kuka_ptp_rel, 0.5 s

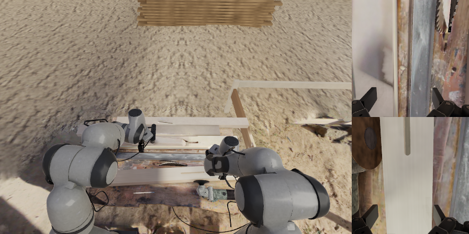R joints 32 1 -30 -156 0 156 -93, 400 -291 66, 0 0 -100, 100 7 0, 88. L joints -14 18 3 -125 -1 144 76, 551 193 87, -1 0 -100, -100 -4 1, 88. Camera -53 -33 1150, 63 1 -78, 3 -100 1

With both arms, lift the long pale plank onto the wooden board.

L: PTP_REL {A1 2.14, A2 -9.19, A3 1.06, A4 -14.24, A5 0.59, A6 5.26, A7 2.27}
L: GRIP(87.8)
